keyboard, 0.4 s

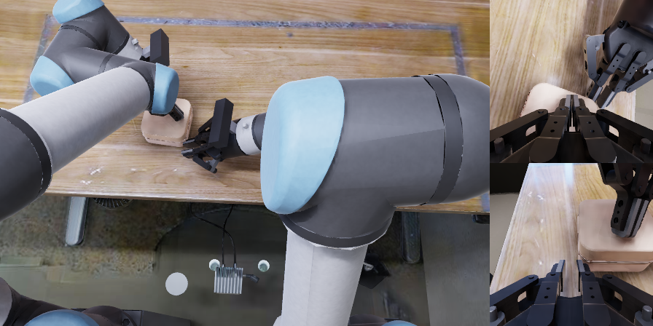R -109 862 370, -78 62 9, 13 1 99, 15. L -140 813 433, 48 85 -24, 13 -34 -93, 1. Camera 889, 1 93 36, 100 -1 0

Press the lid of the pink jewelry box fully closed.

R> d5 r2 s5 L> r2 w1 x1
